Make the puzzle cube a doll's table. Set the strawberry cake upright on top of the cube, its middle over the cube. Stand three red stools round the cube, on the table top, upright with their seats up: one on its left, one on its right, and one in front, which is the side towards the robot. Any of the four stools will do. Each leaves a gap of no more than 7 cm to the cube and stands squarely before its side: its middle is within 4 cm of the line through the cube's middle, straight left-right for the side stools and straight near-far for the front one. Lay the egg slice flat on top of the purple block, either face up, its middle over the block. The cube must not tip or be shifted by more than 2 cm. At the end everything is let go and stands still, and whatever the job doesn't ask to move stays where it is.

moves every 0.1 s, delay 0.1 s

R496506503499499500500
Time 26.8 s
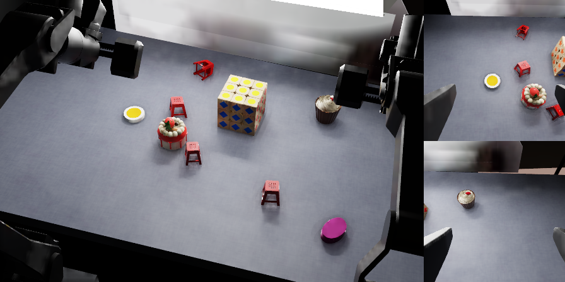C546 R572646413522564574596501471087 L450649444520567571596501472086

R483523511497497502500
R465545519495494503500
R448564520493491504500
R436576513492490503500
R431581501491490502500
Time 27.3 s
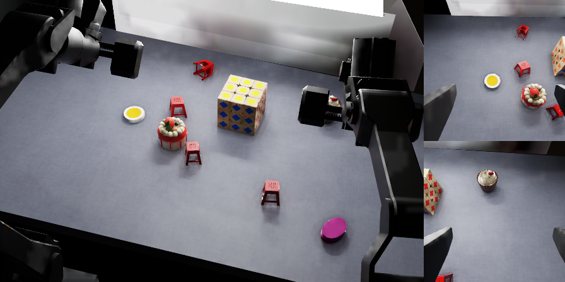C546 R556666419512570571598503481086 L450649444520567571596501472086

R434578489492490500500
R444567480493491499500
R459552478495493499500
R475531484497495499500
R490512494
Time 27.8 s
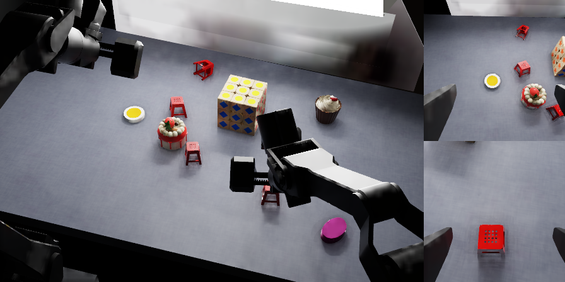C546 R528699411502578563600500496086 L450649444520567571596501472086

R498502500
hold
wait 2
R500503502500501500475
R500507503500500500475
R500507503500500500488
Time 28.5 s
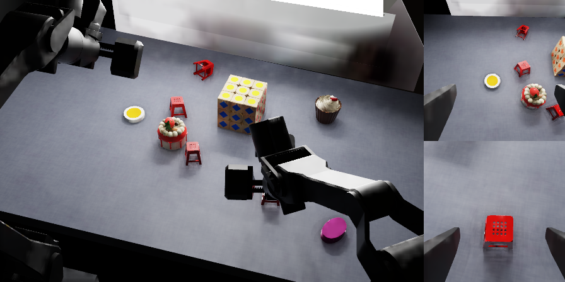C546 R527701411503578563600500496052 L450649444520567571596501472086

R499507502500500500509
R499507502
R500506502
R500505503
R500505502
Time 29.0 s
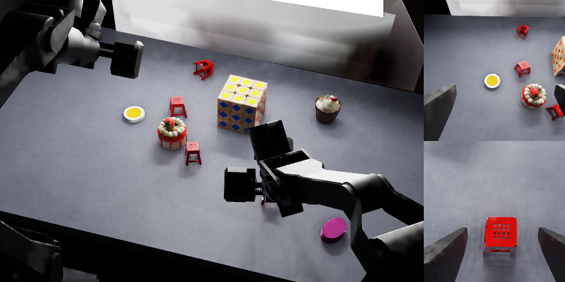C546 R527704412503578563600500496060 L450649444520567571596501472086

R500505502500501500500
R500504501
R500505501
R500505502
R500505502
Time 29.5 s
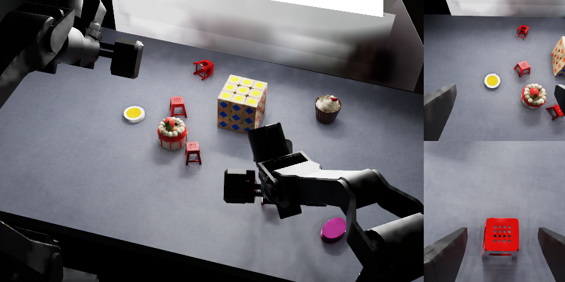C546 R527706413503578563600500495060 L450649444520567571596501472086

R500504502
R499504501
R499504502
R500504501
R500503500
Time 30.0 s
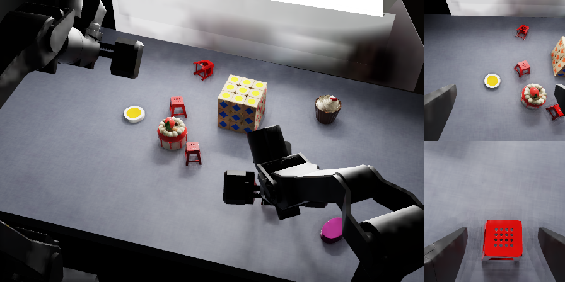C546 R527708414503578563600500495060 L450649444520567571596501472086

hold
hold
hold
R500500500500501500492
R500500500500501500492
R500500501500500500484
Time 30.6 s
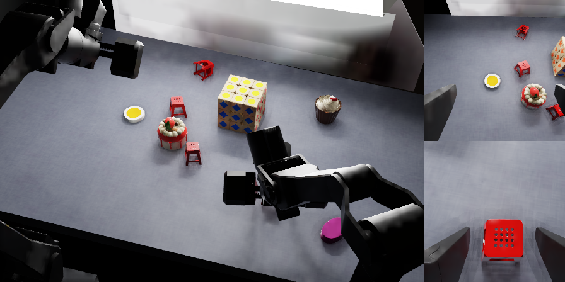C546 R527708414504578563600500495053 L450649444520567571596501472086

R499499501500500501484
R500500500500500500484
R500499500501500500484
R500500500500500500484
R499499500500500500484
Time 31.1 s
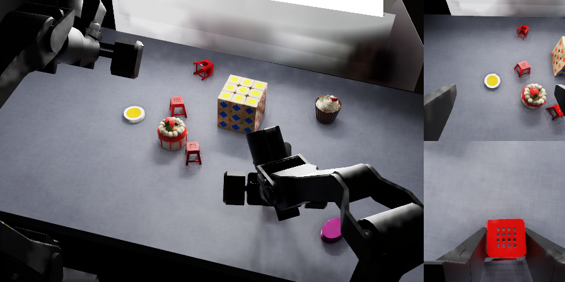C546 R527708414503578563600500494025 L450649444520567571596501472086

R500499501500500500485
R500499500500500500492
R500499500501500500492
R500492500500500500492
R500485500
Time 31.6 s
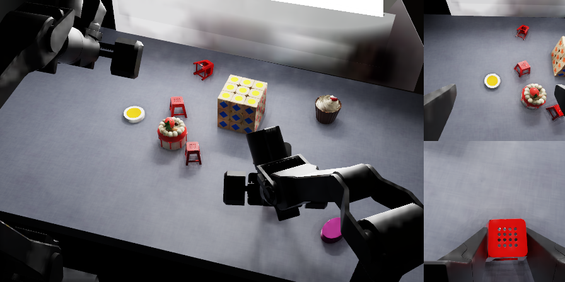C546 R527708414504578562600500494025 L450649444520567571596501472086

R502469511501497500490
R506458522501495500490
R505470517501496500490
R501490505
hold
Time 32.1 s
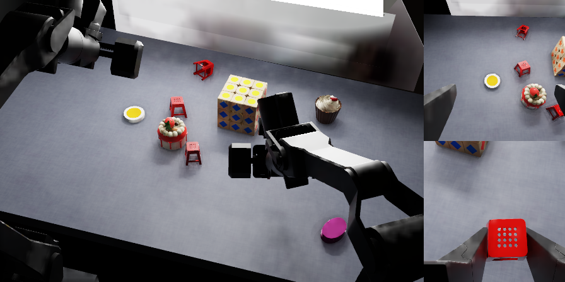C546 R529695420500578563600500499025 L450649444520567571596501472086

hold
hold
R499500505
R499499519499497500490
R500499537499492499490
R503500553499488499490
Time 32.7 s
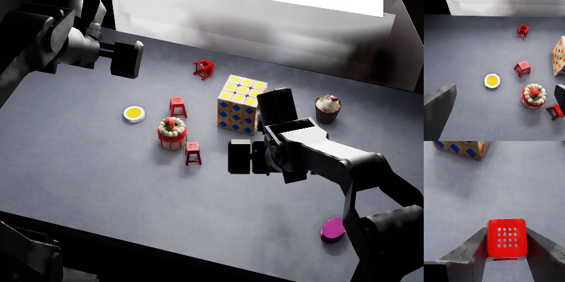C546 R528696427498579562600500503025 L450649444520567571596501472086

R507505562499486499490
R513509566500486500490
R518514562501486500490
R520516554502488500490
R519514542503490499490
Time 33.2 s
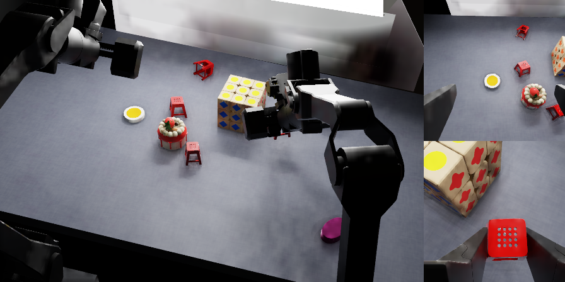C546 R536702457483579560597501526025 L450649444520567571596501472086

R512509526502494500490
R504504510501497500490
R500501502
hold
hold
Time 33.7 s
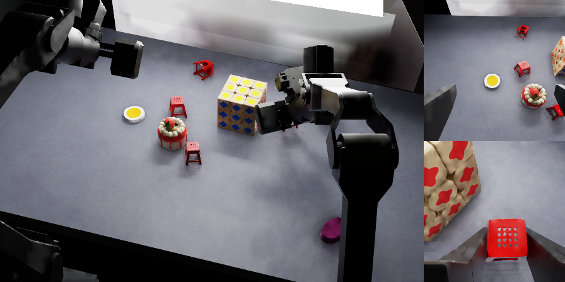C546 R539705463480578560595501531025 L450649444520567571596501472086

hold
R500501500
R500504500
R500505500
R500505501
R500505500
R500505500
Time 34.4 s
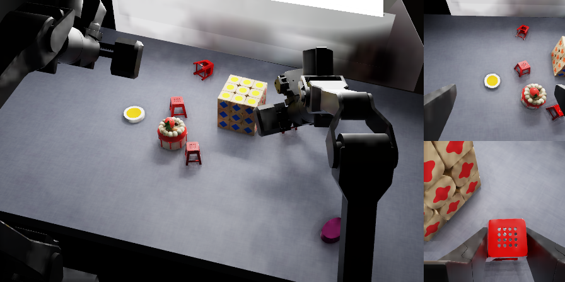C546 R539707463480578560595501531025 L450649444520567571596501472086

R500504500
R500505500
R500505500
R500502500
hold
